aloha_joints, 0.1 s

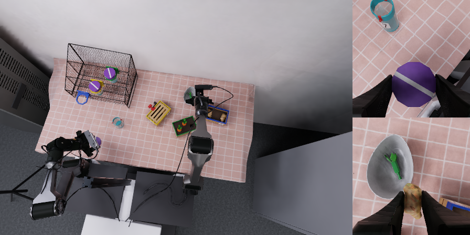R joints 0 112 -76 2 35 -9, 458 -276 83, 37 3 -93, 15 -99 3, 24. L joints 17 45 -21 -30 64 78, 131 235 119, 28 -32 -91, -77 -64 -1, 59. Camera -6 -209 1212, 29 4 -96, 14 -99 1
[0.289, 0.778, -0.365, -0.532, 1.113, 1.364, 0.59, 0.006, 1.959, -1.326, 0.031, 0.603, -0.158, 0.24]

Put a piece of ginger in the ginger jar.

[0.289, 0.778, -0.365, -0.532, 1.113, 1.364, 0.18, 0.071, 1.935, -1.286, 0.037, 0.498, -0.154, 0.18]
